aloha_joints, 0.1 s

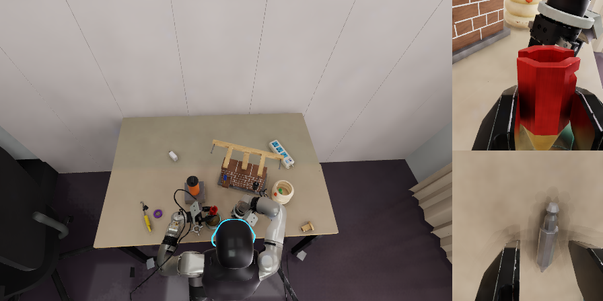R joints -102 -34 113 8 -72 -45 4, 271 -33 14, 9 15 -99, -85 52 0, 38. L joints -12 39 -6 -8 -34 17 -63, 252 79 91, 29 -94 -18, -94 -32 14, 34. Camera -128 33 1189, 56 0 -83, 4 -100 3
[-0.217, 0.679, -0.103, -0.145, -0.597, 0.303, -1.091, 0.42, -1.772, -0.585, 1.965, 0.142, -1.253, -0.782, 0.072, 0.46]

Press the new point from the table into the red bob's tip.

[-0.217, 0.679, -0.103, -0.145, -0.597, 0.303, -1.091, 0.00, -1.769, -0.587, 1.965, 0.137, -1.250, -0.781, 0.075, 0.47]
